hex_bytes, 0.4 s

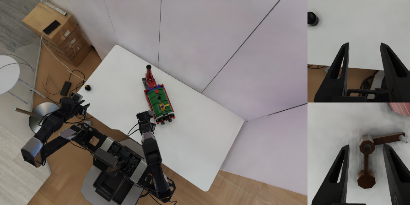R -39 1284 186, 7 96 27, 96 0 -27, 39. L -417 1055 280, 30 75 59, 88 1 -47, 38. Camera 1323, 0 97 26, 100 0 0

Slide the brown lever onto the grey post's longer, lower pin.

7FC7F98778008008009B7800800800800800800999
